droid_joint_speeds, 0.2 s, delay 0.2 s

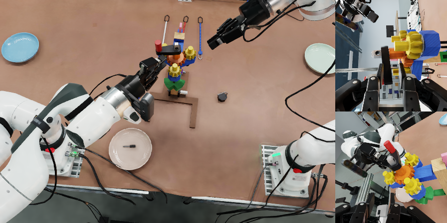R joints 29 -27 6 -127 62 98 -53, 218 -86 535, -43 74 -52, 80 5 -60, 31. L joints -18 -75 -71 -165 -35 187 57, 169 66 488, 80 -59 -6, -5 4 -100, 29. Camera -283 21 1153, 39 2 -92, 8 -100 1

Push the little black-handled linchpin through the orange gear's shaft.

[0.00, 0.00, 0.00, 0.00, 0.00, 0.00, 0.00, 0.66, -0.25, -0.22, -0.11, 0.05, 0.00, -0.80, -0.32, 0.58]
